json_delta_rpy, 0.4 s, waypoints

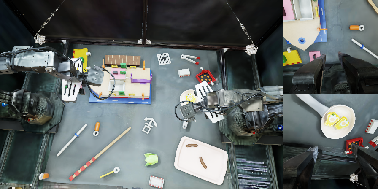R 45 -259 158, 24 0 -97, 87 43 21, 61. L 51 218 232, 4 -13 -99, -100 -1 -3, 23. Camera -208 -18 899, 35 2 -94, 6 -100 0

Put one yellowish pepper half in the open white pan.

{"right": {"position": {"x": 9.6, "y": 1.6, "z": -25.1}, "rotation": {"roll": -6.1, "pitch": -5.0, "yaw": 11.6}, "grip": 1.00}, "left": {"position": {"x": -43.5, "y": 61.7, "z": -1.1}, "rotation": {"roll": -1.1, "pitch": 1.7, "yaw": -0.7}}}
